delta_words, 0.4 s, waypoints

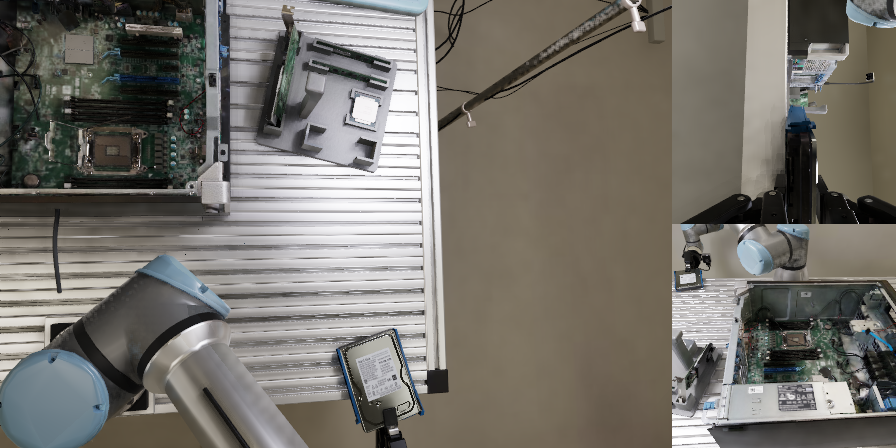R 265 855 -255, -14 -1 99, 0 -100 -1, 24. Camera 867, 20 98 8, 98 -20 0

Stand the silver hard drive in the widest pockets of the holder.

R up 10 tipaway 0 close 24
